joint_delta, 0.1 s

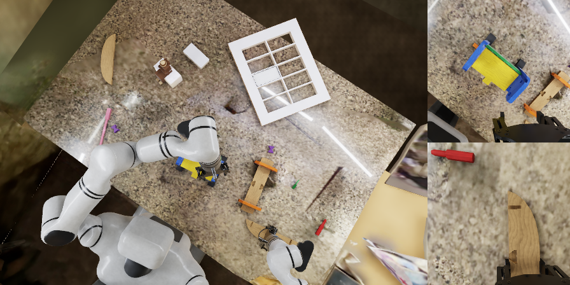R joints 18 42 -123 -122 -97 -71 -49, 195 -339 13, 0 0 -100, -100 -8 0, 50. L joints -118 -88 128 30 67 107 82, 298 -59 231, -18 -18 -97, 68 -73 1, 61. Camera 292 -54 1163, 10 5 -99, 48 -88 1

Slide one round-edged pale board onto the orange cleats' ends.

R508454537489562487491458 L508505500510500499500501
